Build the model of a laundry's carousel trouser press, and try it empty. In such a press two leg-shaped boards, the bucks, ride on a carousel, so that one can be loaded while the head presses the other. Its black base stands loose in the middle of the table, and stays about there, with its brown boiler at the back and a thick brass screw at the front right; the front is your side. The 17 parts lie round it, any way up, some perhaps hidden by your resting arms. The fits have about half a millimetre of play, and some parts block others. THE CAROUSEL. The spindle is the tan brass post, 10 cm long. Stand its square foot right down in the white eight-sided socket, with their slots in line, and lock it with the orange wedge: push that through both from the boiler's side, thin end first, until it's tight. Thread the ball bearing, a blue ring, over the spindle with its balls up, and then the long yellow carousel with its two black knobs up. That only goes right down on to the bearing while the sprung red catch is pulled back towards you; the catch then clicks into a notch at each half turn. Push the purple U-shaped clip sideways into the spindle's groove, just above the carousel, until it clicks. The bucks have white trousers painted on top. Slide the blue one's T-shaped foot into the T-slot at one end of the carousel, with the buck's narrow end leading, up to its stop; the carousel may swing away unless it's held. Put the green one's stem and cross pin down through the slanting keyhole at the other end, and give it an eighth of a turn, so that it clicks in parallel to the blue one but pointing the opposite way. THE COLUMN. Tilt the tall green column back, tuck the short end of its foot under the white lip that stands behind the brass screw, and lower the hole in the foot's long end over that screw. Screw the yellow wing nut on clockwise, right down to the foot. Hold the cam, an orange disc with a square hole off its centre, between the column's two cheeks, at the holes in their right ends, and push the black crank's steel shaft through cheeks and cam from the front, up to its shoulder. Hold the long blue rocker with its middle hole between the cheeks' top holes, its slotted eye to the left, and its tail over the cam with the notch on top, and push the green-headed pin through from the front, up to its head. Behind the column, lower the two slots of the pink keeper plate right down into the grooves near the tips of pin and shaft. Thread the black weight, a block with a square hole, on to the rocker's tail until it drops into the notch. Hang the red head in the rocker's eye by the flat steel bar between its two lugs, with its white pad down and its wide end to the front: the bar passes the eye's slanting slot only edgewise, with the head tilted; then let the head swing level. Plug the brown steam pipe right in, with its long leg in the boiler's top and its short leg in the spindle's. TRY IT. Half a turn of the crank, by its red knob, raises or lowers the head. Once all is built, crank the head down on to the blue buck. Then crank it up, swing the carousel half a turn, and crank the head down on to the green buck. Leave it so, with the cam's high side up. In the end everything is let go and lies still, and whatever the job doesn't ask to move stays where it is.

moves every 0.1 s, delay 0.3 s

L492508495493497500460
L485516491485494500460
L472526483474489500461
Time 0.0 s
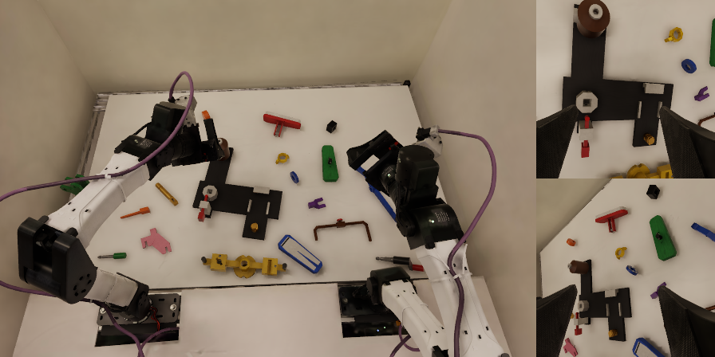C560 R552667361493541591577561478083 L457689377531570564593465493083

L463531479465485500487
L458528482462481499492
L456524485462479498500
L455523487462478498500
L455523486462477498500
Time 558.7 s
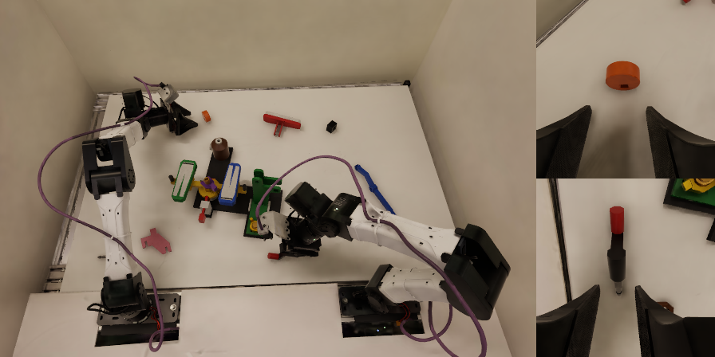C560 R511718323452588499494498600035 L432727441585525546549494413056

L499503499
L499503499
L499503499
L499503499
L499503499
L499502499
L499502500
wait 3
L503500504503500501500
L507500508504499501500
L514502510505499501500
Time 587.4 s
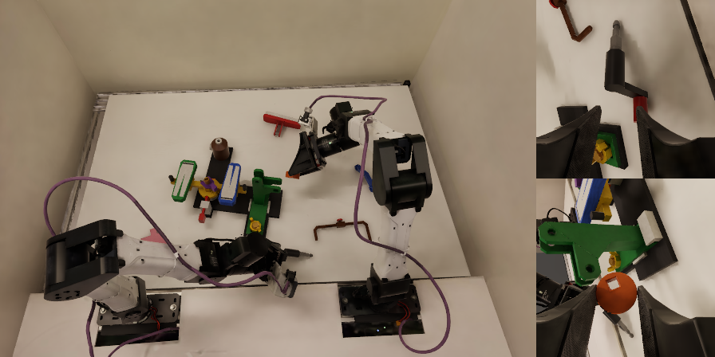C560 R513712374411543487538587532040 L502724321572566523469559426036

R498475481478499502490 L505493498500501497500
R491471496489499503490 L503495499
R487476501494499504490 L501496501
R485482496494498504490 L501497501
R488486493492499503490 L500497501
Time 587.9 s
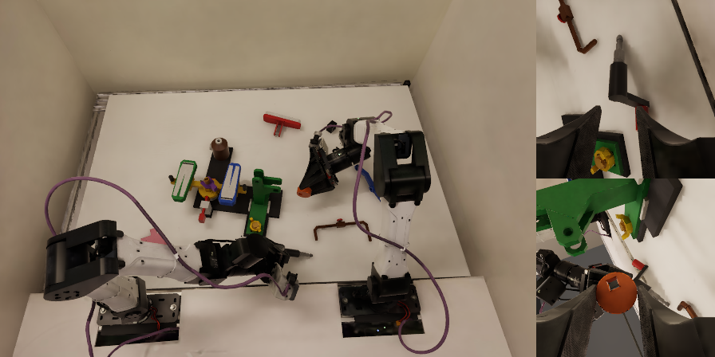C560 R518712365412541475542591501040 L505722319575563521469561426036

R493487495491501503490 L500497501
R497488498492503503490 L500497501
R498488499492503503490 L500498501
R498488499492503503490
R498488499493503503490
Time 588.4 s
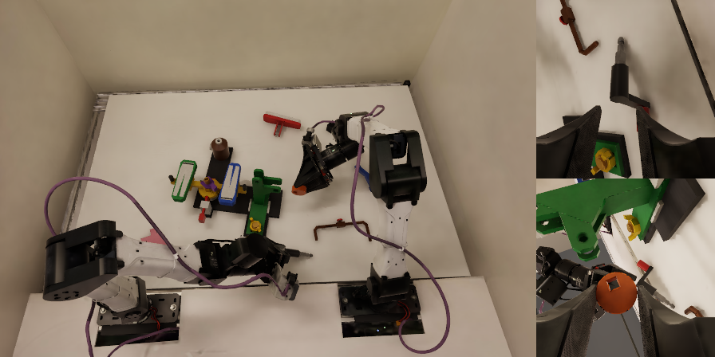C560 R514710364413541472541591504040 L505721319576562521470561427036

R499489500493503503490
R499491500495502503490
R500494500496501502490
hold
R500502499
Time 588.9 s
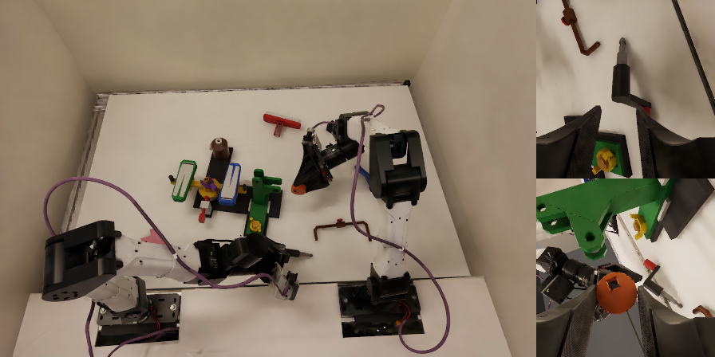C560 R513708364412538472540592499040 L505721319576562521470561427036

R500504499
R500503500
R501503500
R501502500
R501502500
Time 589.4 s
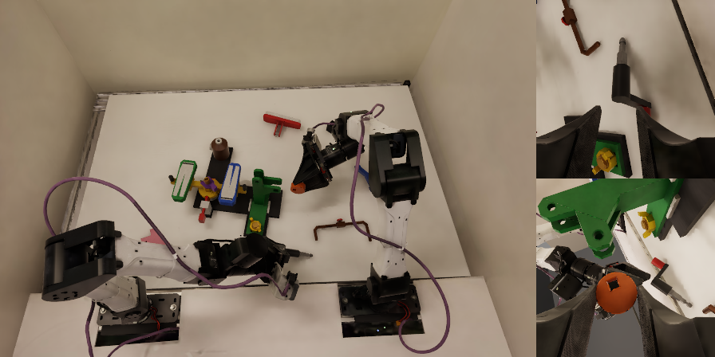C560 R513707364411536471539592495040 L505721319576562521470561427036

R500502500
R500502500
hold
hold
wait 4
L505502502500499499500
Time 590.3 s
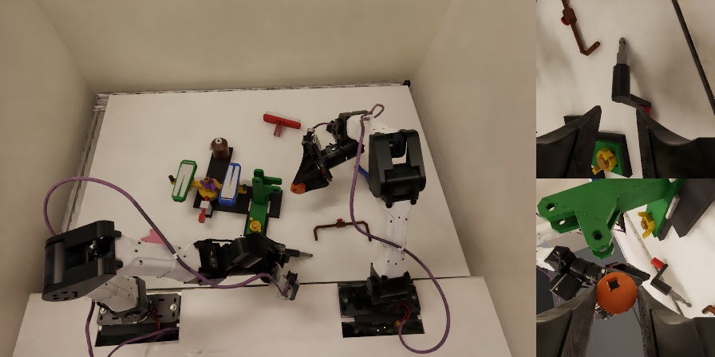C560 R513707364411536471539592496040 L505721319575562521470561427036

L511504503
L516508504500498499500
L519512504
L518512504
L515507502499499497500
L513505502499499497500
L511504501499499497500
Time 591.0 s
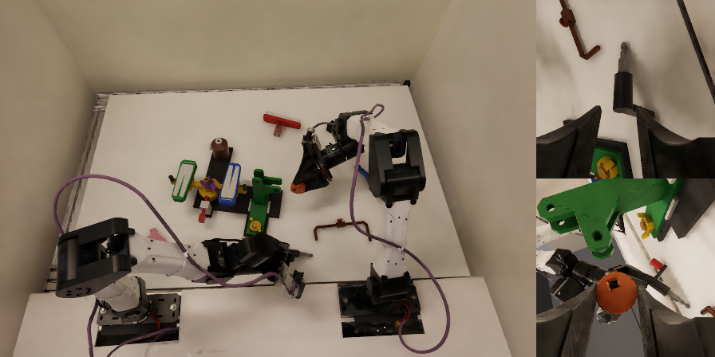C560 R513707364411536471538592496040 L509724321574564522470561427036

L510507502
L509509502499498499500
L507507501
L507506501
L507506500498499499500
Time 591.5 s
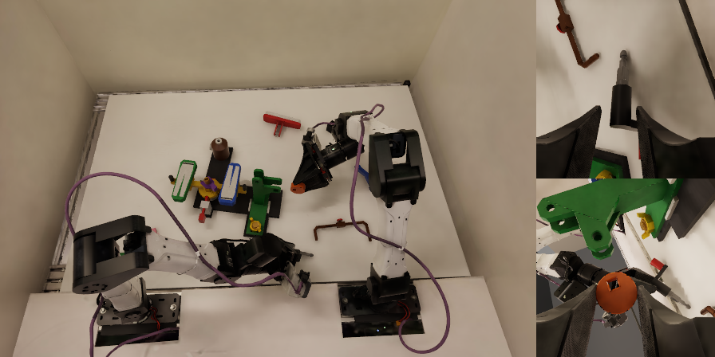C560 R513707364411536471538592496040 L512727322574563522470561427036

L506506500
L505505499
L503503499
L502503498
L502503498
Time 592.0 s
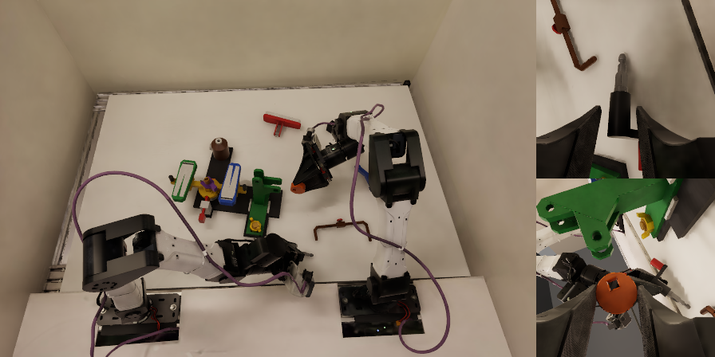C560 R513707364411536471539592496040 L513728322574564523470561427036

L502503498
L502503499
L502502499
L502501499
hold
hold
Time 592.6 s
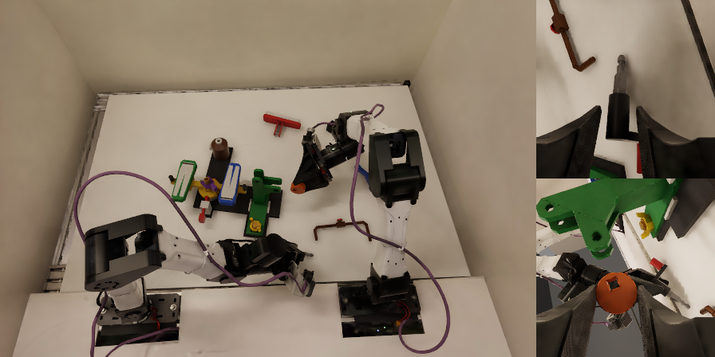C560 R513707364411536471539592496040 L513729322574564523471560425036

hold
L499500499500501500472
L499501499500500500472
L499501500500500500481
L498501500500500501487
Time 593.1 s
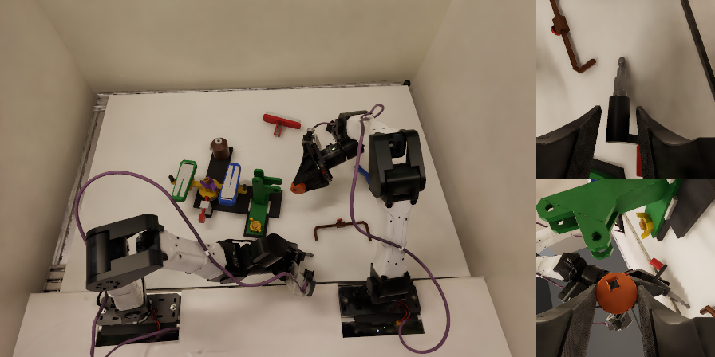C560 R513707364411536471539592496040 L514729322574563522471560425028

L498501500501500501487
L498501500501500501487
L498501500
hold
hold
L498501500
hold
hold
hold
L498501500
L498501500
L498501500
hold
L498501500
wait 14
L494498499498500503490
L489494498497499506490
L482481500494491508490
L479469503490484507490
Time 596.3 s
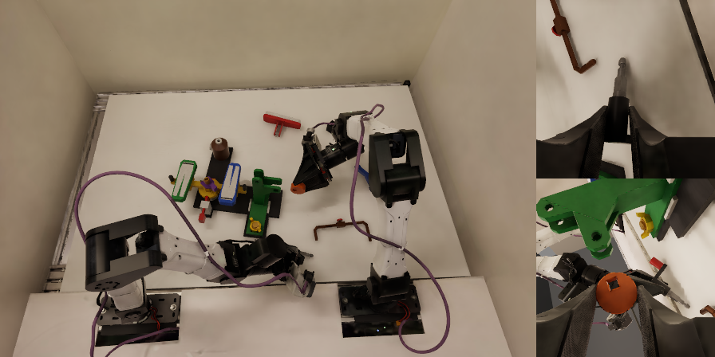C560 R513707364411536471539592496040 L514729322574563523471560426021

L488445509488474498490
L499424514487468488490
L504420516487463480490
L503425515486461477490
L500438514485461476490
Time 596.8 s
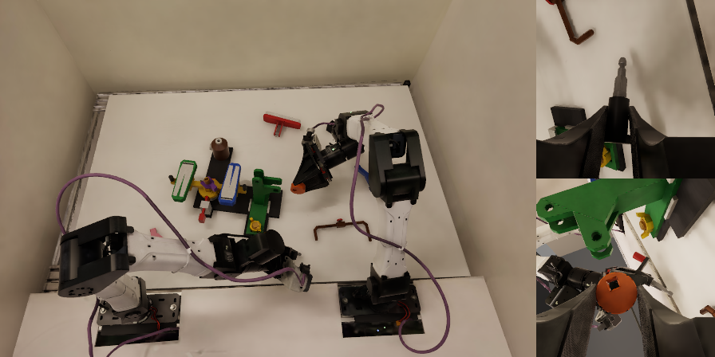C560 R513707364411536471539592496040 L506718322565571528480551416021

L500445514484461476490
L502449514485461473490
L504449514485462470490
L505452514486462467490
L505453514487463464490
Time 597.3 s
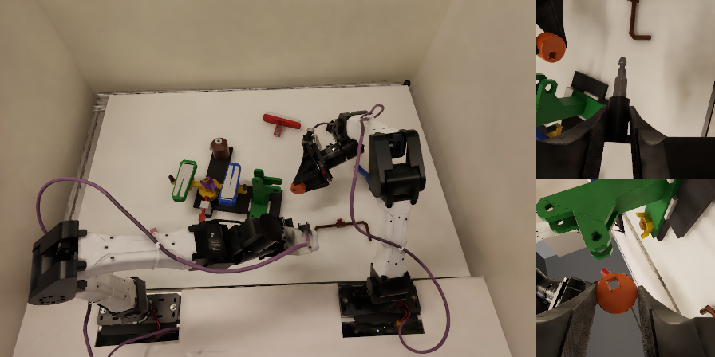C560 R513707364411536471539592496040 L504697326563562547529537412021

L506457515488464462490
L507459515488464460490
L508463516489465458490
L508468516489466456490
L507475516490467454490
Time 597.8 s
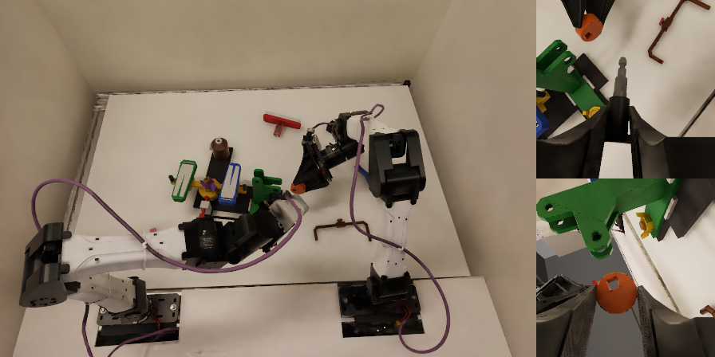C560 R513707364411536471539592496040 L503689329557552563569511429021

L504482517491468454490
L503486517491469452490
L504487517492469450490
L503491516494471449490
L502495516495473450490
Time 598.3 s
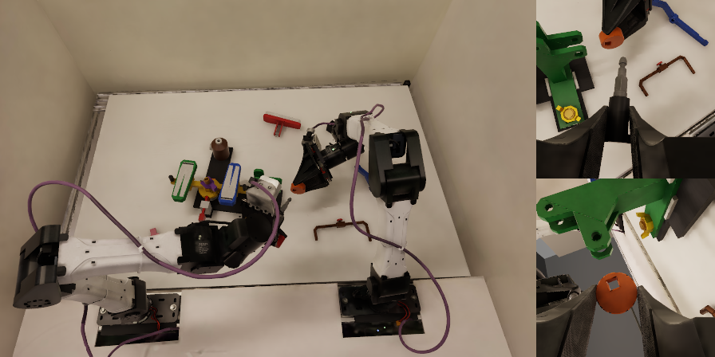C560 R513707364411536471539592496040 L502688333549540578587473460021

L501508513496478457490
L500518512497481464490
L500528509498487477490
L500533508498491487490
L502518512499493490490
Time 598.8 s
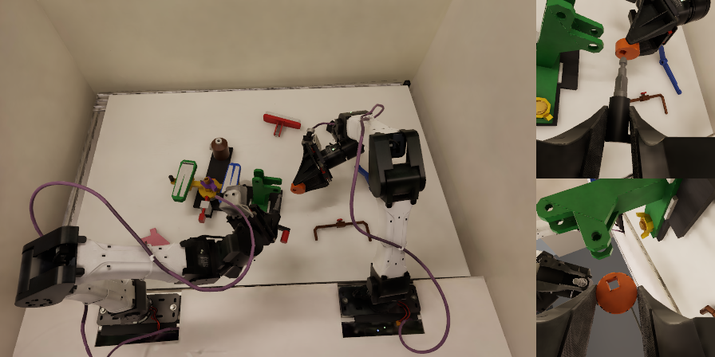C560 R513707364411536471539592496040 L499697336538528588577437486021

L502504517501493490490
L504492516502494490490
L503489514502495490490
L503491511501496493490
L503493509501496494490
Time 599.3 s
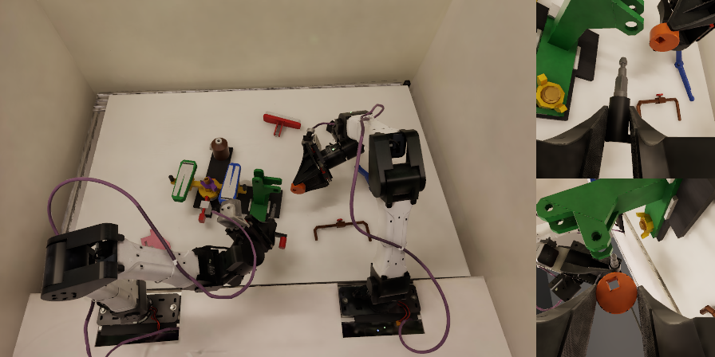C560 R513707364411536471539592496040 L497708338534529589575434492021

L503493508501496494490
L503493508501496494490
L503493507501497495490
L502493506501497496490
L503493504501498497490
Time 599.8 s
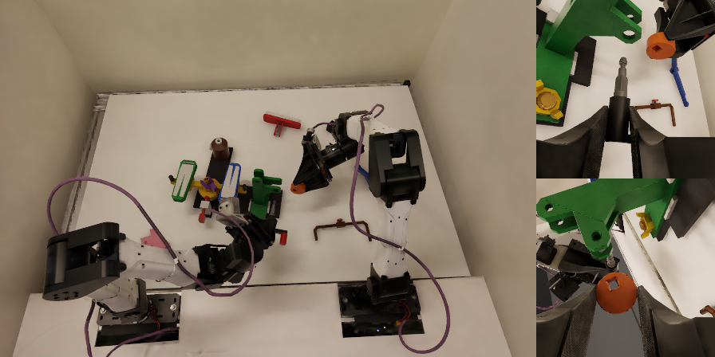C560 R513707364411536471539592496040 L497708339534527590573432493021

L503494502
L503495501
L503496501
L502498500
hold
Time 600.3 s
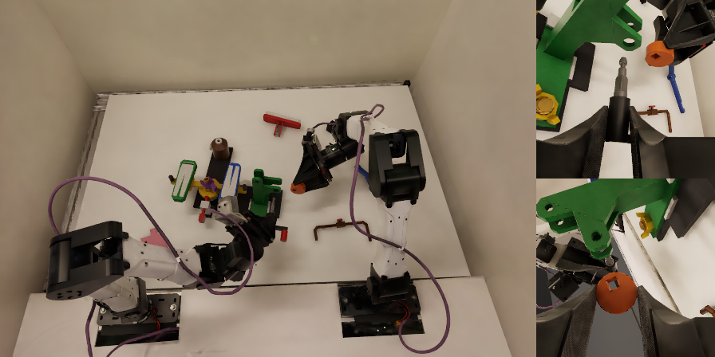C560 R513707364411536471539592496040 L498707340532526591571430495021

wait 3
R497501500500498500490
R495502501500496500490
R495502501500496499490
R493500504502496500490
R492497504504497500490
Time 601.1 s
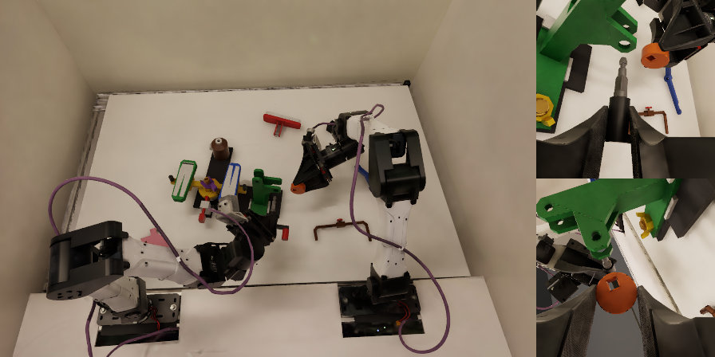C560 R513708363411536471539592495040 L498706340532525591570429495021

R492495505505498500490
R493496506504498500490
R494496507505499500490
R494496507505499501490
R495497507504499500490
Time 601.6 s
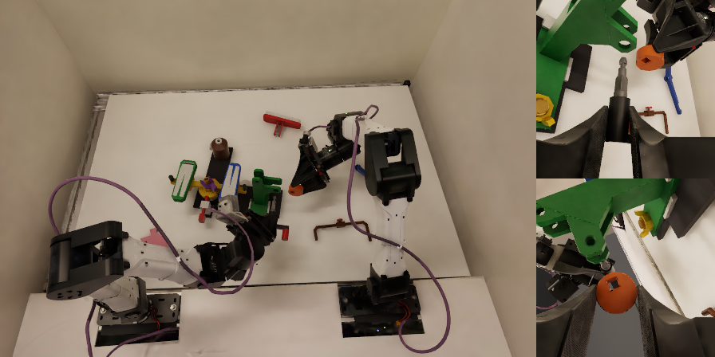C560 R511709363412536467540592494040 L498706340532525591570429495021

R495497507504500501490
R496497508504500501490
R496497508505500501490
R496497507504500501490
R496497507504500501490
